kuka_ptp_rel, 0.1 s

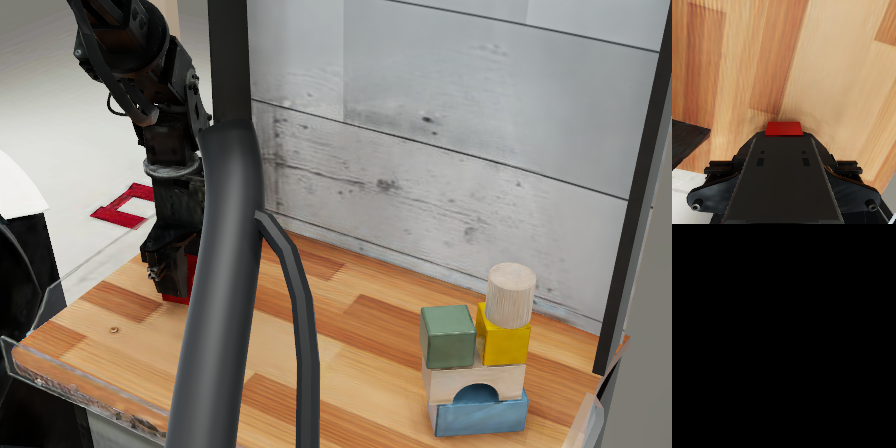R joints 23 25 20 3 46 97, 305 125 24, 1 0 -100, -97 -23 -1, 31. Camera -136 -258 436, 74 40 -54, 48 -88 0

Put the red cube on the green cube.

PTP_REL {A1 -0.62, A2 -1.41, A3 -0.62, A4 -0.18, A5 0.80, A6 -0.09}
GRIP(19.3)
